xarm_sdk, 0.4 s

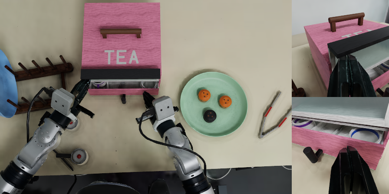R 345 -44 50, 84 47 -28, 45 -88 -14, 0. L 355 106 140, 87 -49 -8, -49 -87 -2, 0. Camera 93 -53 930, 27 1 -96, 4 -100 0
right.set_servo_cartesian([345.2, -43.5, 49.8, -153.3, -71.9, 1.4])
right.set_gripper_position(0)
left.set_servo_cartesian([355.4, 105.7, 140.2, -163.7, -85.4, -45.8])
left.set_gripper_position(0)

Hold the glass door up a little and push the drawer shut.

right.set_servo_cartesian([373.8, -46.7, 49.2, -152.9, -71.7, 0.8])
left.set_servo_cartesian([356.6, 105.6, 144.3, -164.7, -86.4, -44.6])
